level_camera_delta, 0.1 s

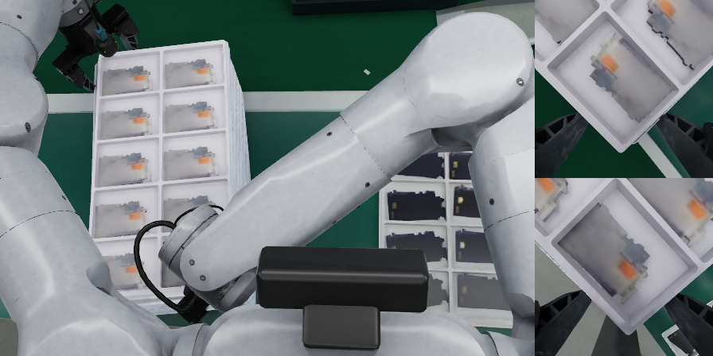R -160 849 172, -13 98 11, 66 0 75, 82. L -357 849 534, 12 99 -12, -65 -1 -76, 83. Camera 1002, -11 93 36, 99 11 0

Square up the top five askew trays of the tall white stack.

R499500505500500500499 L503501500500500499499
